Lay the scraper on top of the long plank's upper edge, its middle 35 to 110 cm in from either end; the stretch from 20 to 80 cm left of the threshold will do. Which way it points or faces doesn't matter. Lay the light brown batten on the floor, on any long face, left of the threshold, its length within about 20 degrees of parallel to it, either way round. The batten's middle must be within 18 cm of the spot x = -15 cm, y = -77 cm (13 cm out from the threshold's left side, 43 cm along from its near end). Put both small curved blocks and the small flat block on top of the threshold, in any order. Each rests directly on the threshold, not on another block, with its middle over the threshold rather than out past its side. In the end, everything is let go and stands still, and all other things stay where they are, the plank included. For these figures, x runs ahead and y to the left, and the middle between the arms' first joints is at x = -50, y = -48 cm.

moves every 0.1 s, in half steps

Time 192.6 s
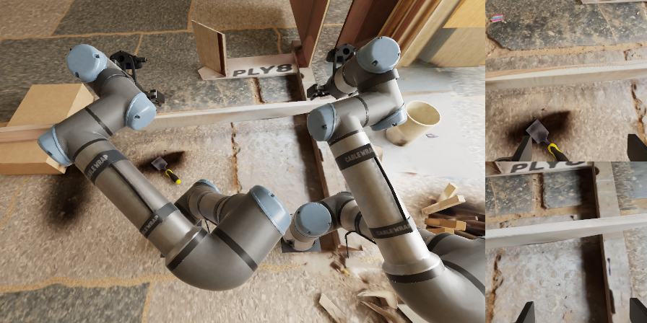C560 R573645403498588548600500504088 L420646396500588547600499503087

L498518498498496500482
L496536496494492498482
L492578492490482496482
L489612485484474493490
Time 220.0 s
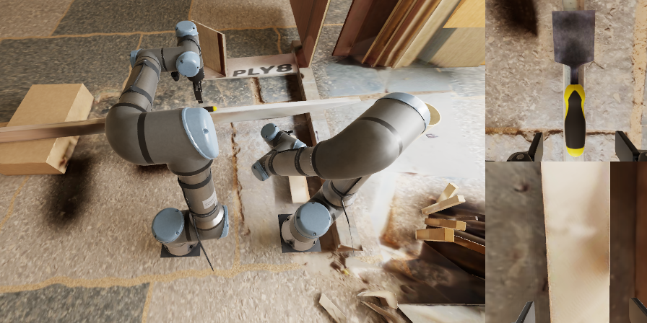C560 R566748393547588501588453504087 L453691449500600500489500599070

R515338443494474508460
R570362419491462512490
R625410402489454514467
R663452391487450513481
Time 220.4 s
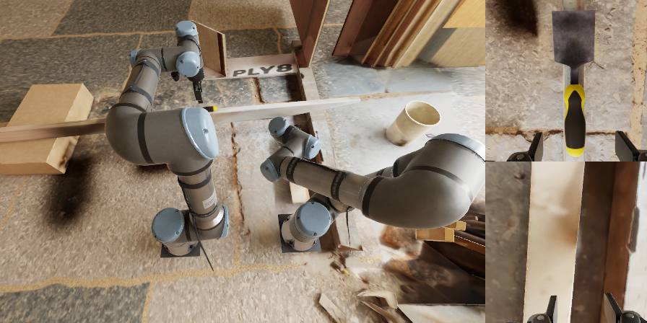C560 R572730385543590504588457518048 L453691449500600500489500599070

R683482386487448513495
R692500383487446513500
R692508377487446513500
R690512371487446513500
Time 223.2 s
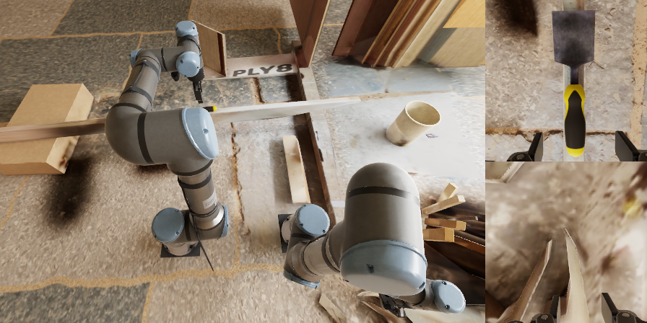C560 R636750250500600500504500600043 L453691449500600500489500599070

R502504496
hold
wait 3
R502506498
R502514500
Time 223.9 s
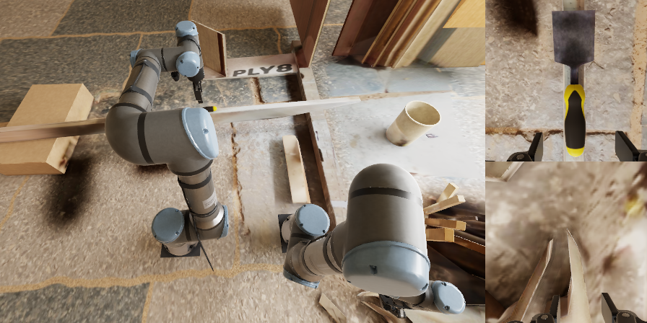C560 R636750250500600501504499600043 L453691449500600500489500599070

R500522500
R500528502
R498532502
R498534502
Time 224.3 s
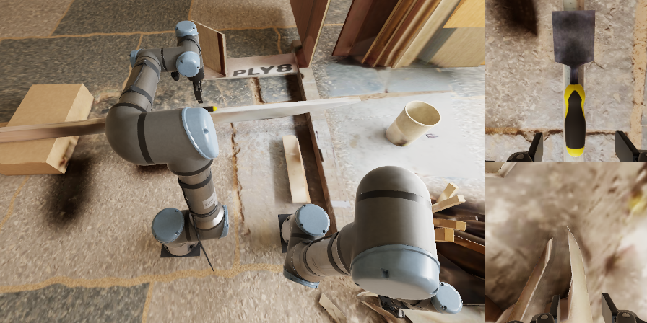C560 R637753250500600501504499600043 L453691449500600500489500599070

R498534502
R498534502
R498534502
R498532502
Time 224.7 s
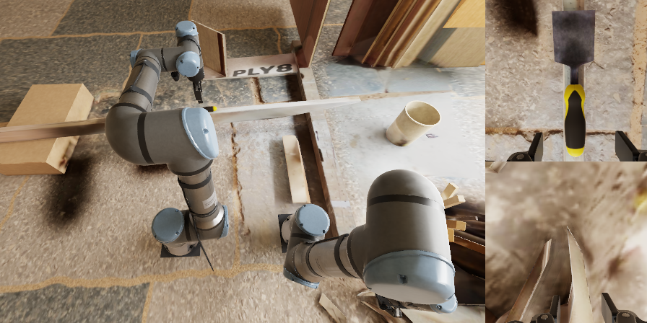C560 R637757250500600501504499600043 L453691449500600500489500599070

R498524502
R498516502
R498510502500502500460
R498506502500502500460
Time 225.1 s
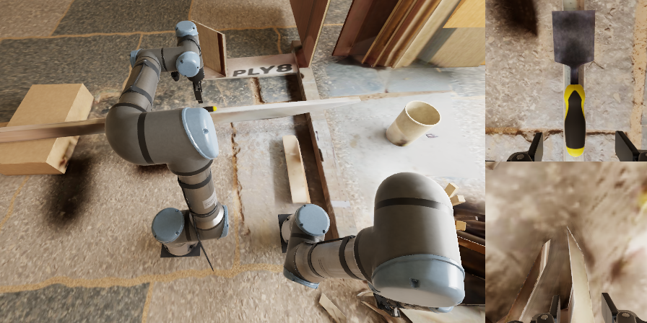C560 R637759250500600501504499600043 L453691449500600500489500599070

R498504502500502500460
hold
R498500502500500500469
R498500502500500500479
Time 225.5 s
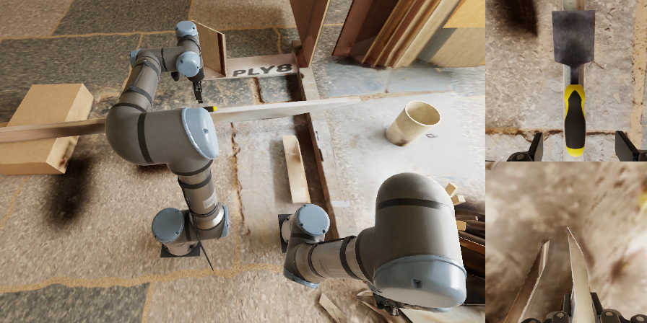C560 R637760250500600500505499600021 L453691449500600500489500599070

R498500502500500500479
R498500502500500502479
hold
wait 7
R495484512
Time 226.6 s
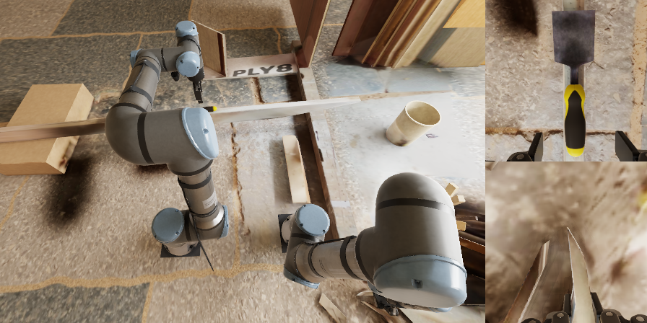C560 R637760250500600500505500600021 L453691449500600500489500599070

R493468522
R490430546
R487398563
R482368591500504498490
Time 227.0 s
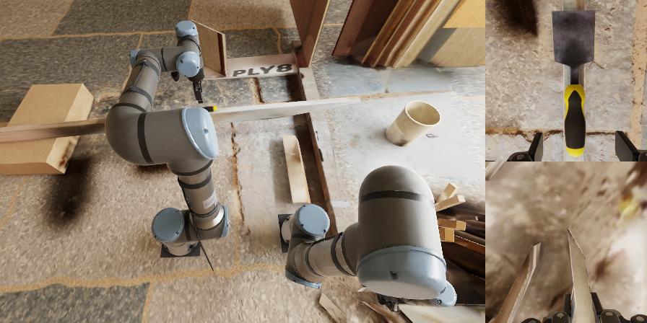C560 R636753255499600500505500600021 L453691449500600500489500599070

R477348613500510498490
R471364647500532498490
R466384673500554500490
R465422697500580500490
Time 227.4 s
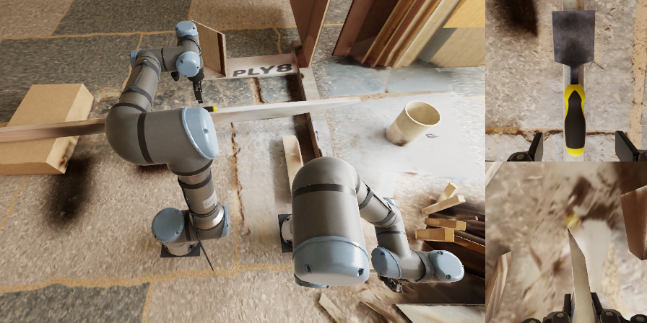C560 R633736271500600500516500599021 L453691449500600500489500599070

R462454708500596500490
R470476665500582500490
R468490671500590500490
R474496631500570500490
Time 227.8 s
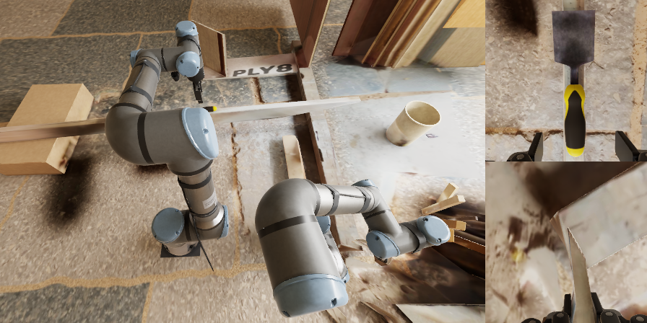C560 R630732290500600500545500589021 L453691449500600500489500599070

R471498643500578500490
R477498609500560500490
R470498629500574500490
R475500601500558500490
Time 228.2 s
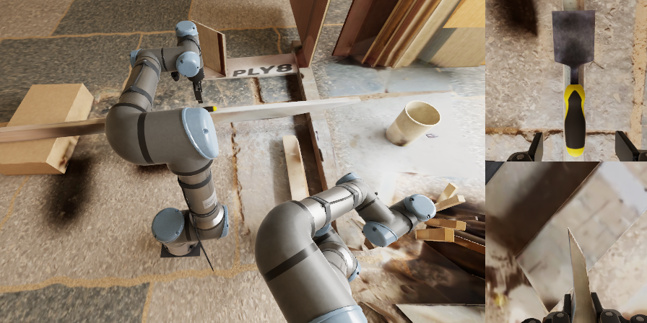C560 R627732308500600500572500569021 L453691449500600500489500599070

R468500625500572500490
R473500599500558500490
R463510602500562500490
R453518604500564500490
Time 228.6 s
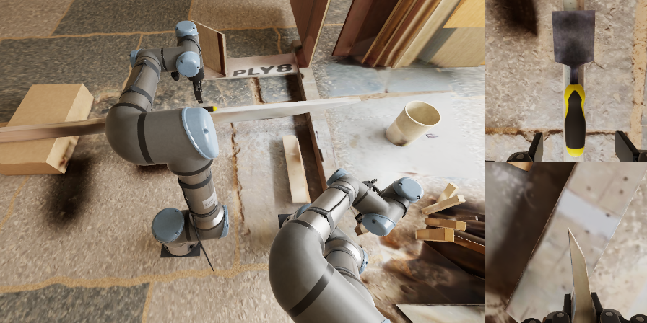C560 R624732321500600500588500548021 L453691449500600500489500599070

R460534580500550500490
R469546557500536500490
R482540533500522500490
R489530516500510500490
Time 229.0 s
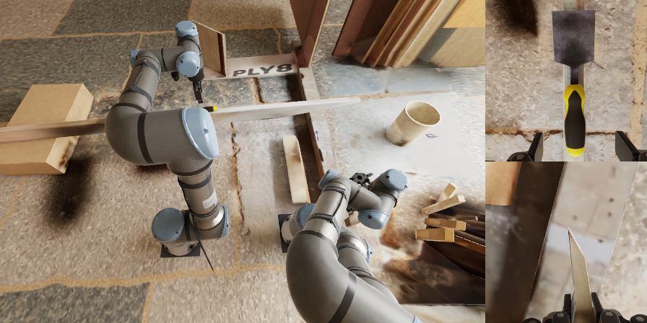C560 R620737329500600500595500532021 L453691449500600500489500599070

R496518506
R498508502
R498504500
hold
